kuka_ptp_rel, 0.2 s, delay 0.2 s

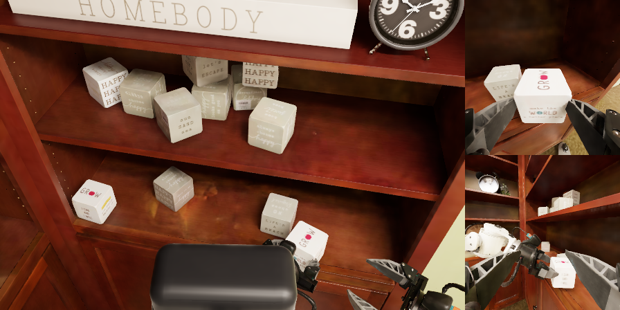R joints -134 -62 126 -114 47 -6 71, 279 -237 190, 58 81 9, 81 -59 0, 85. L joints 85 -85 -39 -108 -19 40 25, 408 -148 75, 75 -49 -45, -55 -84 0, 75. Camera -112 -11 889, 72 2 -70, 3 -100 0

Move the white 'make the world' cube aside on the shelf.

L: PTP_REL {A1 -1.37, A2 -2.81, A3 0.17, A4 5.24, A5 0.55, A6 -3.35, A7 0.36}
L: GRIP(63.2)
